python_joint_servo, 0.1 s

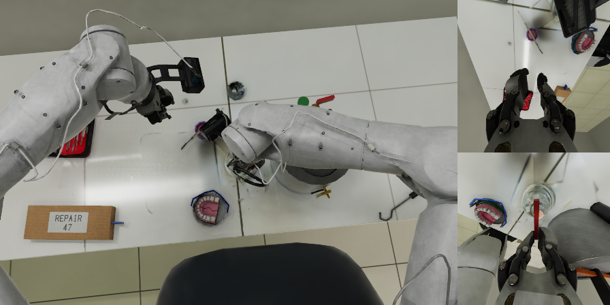R joints 16 -69 -25 -93 18 31 67, 389 -63 110, 0 0 -100, 61 -79 0, 7. L joints -23 -61 20 -75 -8 -40 -65, 501 121 225, 3 -21 -98, -99 -14 0, 15. Camera 188 6 993, 26 -3 -97, -10 -100 0
right.servo_j([0.287, -1.203, -0.431, -1.626, 0.322, 0.537, 1.166])
right.gripper.move(0.007)
left.servo_j([-0.397, -1.063, 0.344, -1.310, -0.132, -0.691, -1.127])
left.gripper.move(0.015)

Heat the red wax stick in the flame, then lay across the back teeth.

right.servo_j([0.282, -1.218, -0.397, -1.659, 0.369, 0.689, 1.151])
right.gripper.move(0.001)
left.gripper.move(0.016)
